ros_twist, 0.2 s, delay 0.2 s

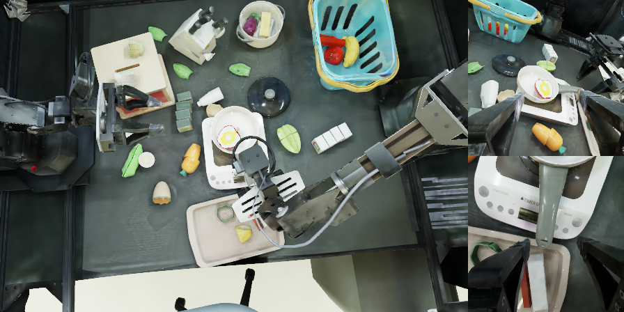R -140 -32 63, 40 15 -90, 38 -93 1, 52. L 5 163 187, 2 -98 -21, -92 -10 38, 60. Camera -219 24 783, 21 -1 -98, -9 -100 -1

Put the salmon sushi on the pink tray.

right_twist: {linear: {x: 0.013, y: -0.024, z: -0.001}, angular: {x: 0.00, y: 0.00, z: 0.00}}
right_gripper: {position: 0.053}
left_twist: {linear: {x: 0.000, y: 0.000, z: 0.000}, angular: {x: 0.00, y: 0.00, z: 0.00}}
left_gripper: {position: 0.060}
